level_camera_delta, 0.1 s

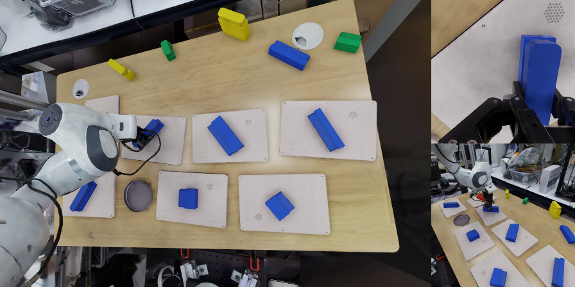R -451 655 114, -1 100 5, -71 -5 71, 31. Camera 700, -28 95 11, 96 28 0

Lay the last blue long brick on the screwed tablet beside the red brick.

R502494490500500498469
